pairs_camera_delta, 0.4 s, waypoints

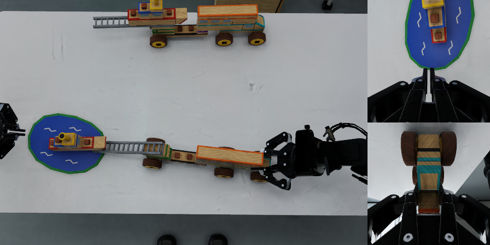R 183 99 923, -70 12 71, -10 96 -27, 32. L -409 24 915, 14 7 99, -10 99 -6, 7. Camera 1005, 0 -26 -97

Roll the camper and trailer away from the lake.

R: position x=+40 y=+4 z=-1 rotation rx=+0.0 ry=+0.2 rz=+0.4 grip=-32 | L: position x=+0 y=+0 z=+0 grip=-1
